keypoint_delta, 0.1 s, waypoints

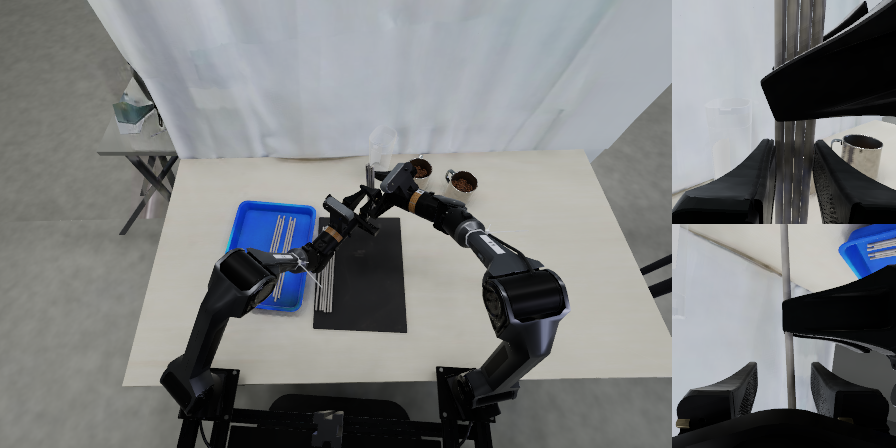R 74 702 499, -67 36 64, -66 9 -74, 44. L 69 750 492, 65 -11 76, 76 0 -65, 24. Camera 928, -2 88 48, 100 2 0

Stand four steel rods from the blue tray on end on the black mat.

R498500503500500502495501495 L503509498497503503507503496
